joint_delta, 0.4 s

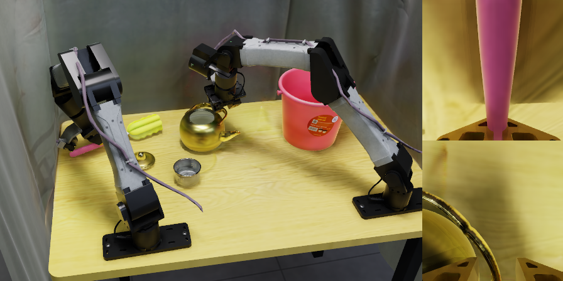R joints 50 136 127 -67 24 39, 383 42 93, 44 -8 -89, 10 -98 14, 23. L joints 23 123 89 -59 25 -84, 385 397 24, 12 -41 -91, 95 30 -1, 1. Camera -731 306 852, 78 -16 -61, -20 -98 0

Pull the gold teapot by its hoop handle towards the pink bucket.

R499503497497491496495 L500500500500500500499
